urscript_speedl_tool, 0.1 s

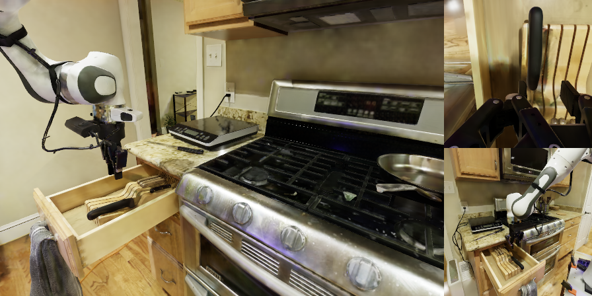R -331 313 608, -5 100 -6, -74 0 67, 43. Camera 320, 1 34 94, 100 -2 0

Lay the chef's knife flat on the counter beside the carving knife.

speedl(in_tool([-0.010, -0.003, -0.002, 0.03, -0.01, -0.01]), a=5)
rq_move(132)
